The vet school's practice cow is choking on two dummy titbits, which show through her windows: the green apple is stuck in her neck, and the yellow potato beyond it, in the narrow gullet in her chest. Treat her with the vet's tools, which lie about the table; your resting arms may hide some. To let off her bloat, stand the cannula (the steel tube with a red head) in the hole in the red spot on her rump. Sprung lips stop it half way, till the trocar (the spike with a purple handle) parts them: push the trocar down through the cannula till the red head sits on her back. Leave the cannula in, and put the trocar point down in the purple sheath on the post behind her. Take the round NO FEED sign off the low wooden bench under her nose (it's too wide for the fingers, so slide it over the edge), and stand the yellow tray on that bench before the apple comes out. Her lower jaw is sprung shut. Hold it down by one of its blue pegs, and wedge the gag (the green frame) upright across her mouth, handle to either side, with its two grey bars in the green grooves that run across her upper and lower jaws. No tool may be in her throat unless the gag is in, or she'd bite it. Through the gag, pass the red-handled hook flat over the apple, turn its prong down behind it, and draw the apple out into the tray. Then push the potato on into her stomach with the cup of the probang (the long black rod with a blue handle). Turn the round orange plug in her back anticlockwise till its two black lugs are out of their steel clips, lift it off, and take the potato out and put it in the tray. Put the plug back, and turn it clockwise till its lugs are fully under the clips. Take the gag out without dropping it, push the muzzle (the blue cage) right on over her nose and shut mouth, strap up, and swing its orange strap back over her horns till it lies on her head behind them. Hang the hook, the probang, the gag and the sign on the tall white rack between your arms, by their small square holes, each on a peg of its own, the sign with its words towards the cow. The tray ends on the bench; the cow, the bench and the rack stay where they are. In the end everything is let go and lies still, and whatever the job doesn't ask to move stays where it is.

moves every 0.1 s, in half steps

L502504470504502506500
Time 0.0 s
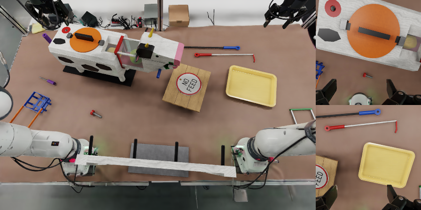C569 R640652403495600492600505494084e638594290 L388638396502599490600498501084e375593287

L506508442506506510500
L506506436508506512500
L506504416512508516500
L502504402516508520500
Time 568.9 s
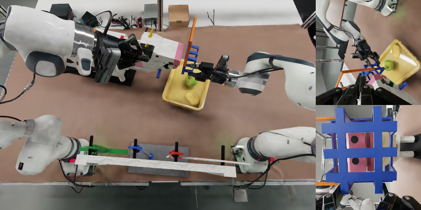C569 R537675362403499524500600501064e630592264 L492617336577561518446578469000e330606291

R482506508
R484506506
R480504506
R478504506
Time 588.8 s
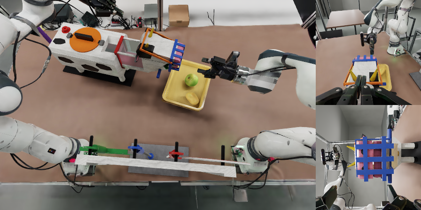C569 R548671366404498528499600501084e633592260 L463623397586547478475502403000e378595294

R512496478500494498500 L488484514498498510500
R512496478500494498500 L490484514498498510500
R512496480500494498500 L496488512498498510500
R508496484 L500492510498500508500
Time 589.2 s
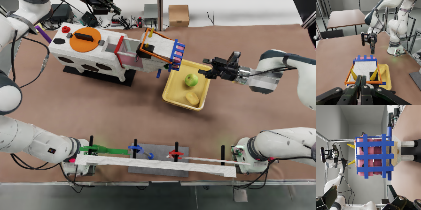C569 R550670364403499526499600501084e633592258 L461622397586547479475502403000e378595294

R504498490 L502496510498500508500
R500500494 L502498510498500508500
R498502496 L504498510498500508500
R498502498 L504498510498500508500
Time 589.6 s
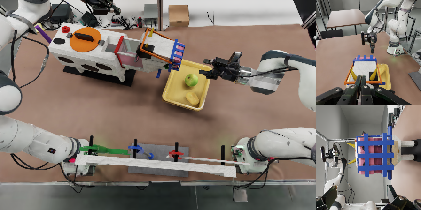C569 R550670363403499526499600501084e633593257 L461621397586547479475502403000e378595294

R498502498 L504498510498500508500
L506500510498500506500
L506502510
L506504506
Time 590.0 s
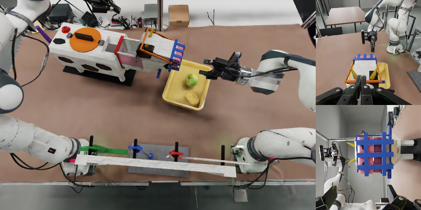C569 R550670363403499525499600501084e633593257 L461621398584549478475500403000e378596296

L506504504
L504504504
L504502502
L504502502
L504502502
L504502502
L504502502
L504502502
L504502502
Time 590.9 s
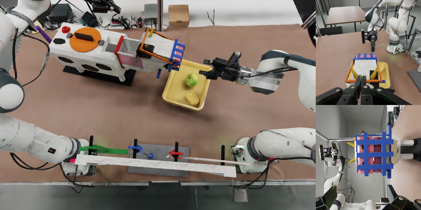C569 R550670363403499525499600501084e633593257 L461621398584549478475500403000e378596296

L504502502
hold
hold
hold
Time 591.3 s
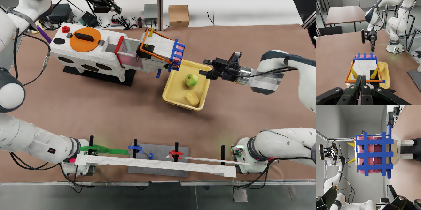C569 R550670363403499525499600501084e633593257 L462621398584550478475499403000e379596297

hold
hold
L498498500502500500540
L498498500502500500540
L500498500502500500540
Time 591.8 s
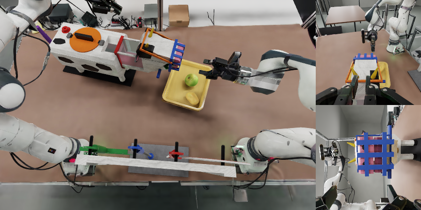C569 R550670363403499525499600501084e633593257 L462621398584550478475500403014e379596297

L500500498500500500540
L500500498500500500540
L500500498500500500540
L500500498500500500535
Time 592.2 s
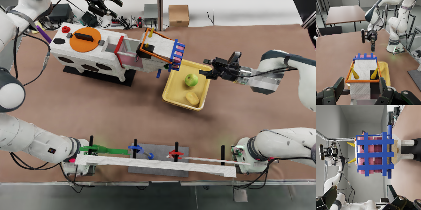C569 R550670363403499525499600501084e633593257 L462621398584550478475500403067e379596297

L500500498500500500523
L500500500500498500511
hold
hold
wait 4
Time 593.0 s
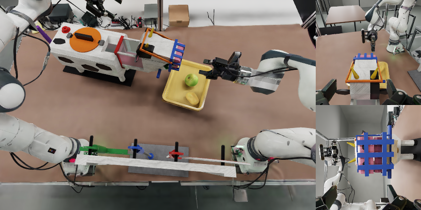C569 R550670363403499525499600501084e633593257 L462621399584550478475499403084e379596297

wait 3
L498500496
L498500496
L498500496
L498500496
L498500496
L498500496
L498500496
L498500496
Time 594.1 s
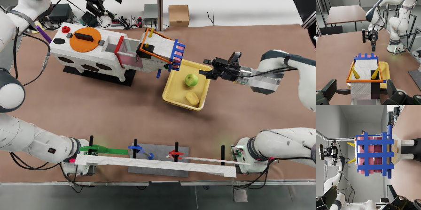C569 R550670363403499525499600501084e633593257 L462621399584550479475500403084e379596297

L500502496
hold
hold
hold
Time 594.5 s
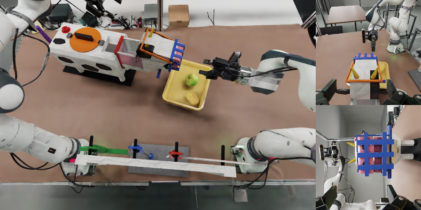C569 R550670363403499525499600501084e633593257 L462621398584550479476500403084e378596296

hold
hold
hold
hold
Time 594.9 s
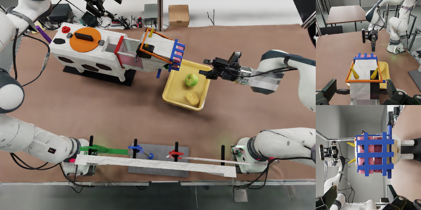C569 R550670363403499525499600501084e633593257 L462621398584550479476500403084e378596296

hold
hold
hold
hold
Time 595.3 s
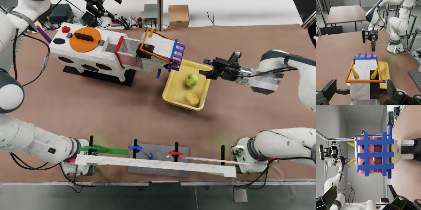C569 R550670363403499525499600501084e633593257 L462621398584550479476500403084e378596296

hold
hold
hold
hold
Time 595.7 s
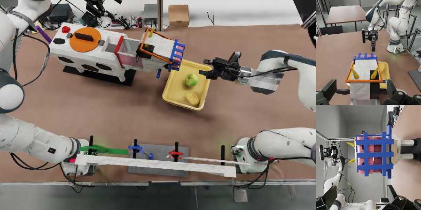C569 R550670363403499525499600501084e633593257 L462621398584550479476500403084e378596296

done
